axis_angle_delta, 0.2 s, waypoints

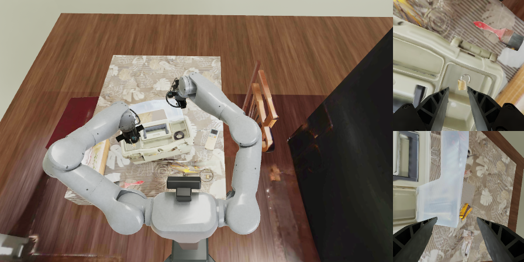R 588 77 337, 40 37 -84, 83 23 50, 54. L 400 297 207, 0 1 -100, -56 83 0, 26. Camera -165 -40 1253, 52 0 -86, 1 -100 0

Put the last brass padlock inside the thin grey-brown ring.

right position: 0.0 0.0 0.0; gripper: 5.4
left position: 0.1 1.0 -0.1; rotation: -0.14 -0.04 0.99 1.0
